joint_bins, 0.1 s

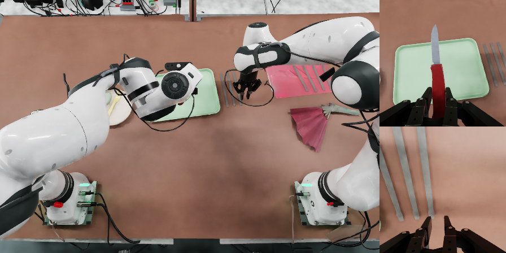R joints 29 30 0 -114 10 124 15, 437 -249 44, -34 -5 -94, 13 -99 0, 25. L joints -136 23 77 -130 2 148 -64, 362 56 220, 46 0 -89, 1 -100 0, 27. Camera -97 12 1028, 36 1 -93, 0 -100 -1

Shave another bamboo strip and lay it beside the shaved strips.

126 124 126 123 126 130 124 70 128 128 128 128 128 128 128 0
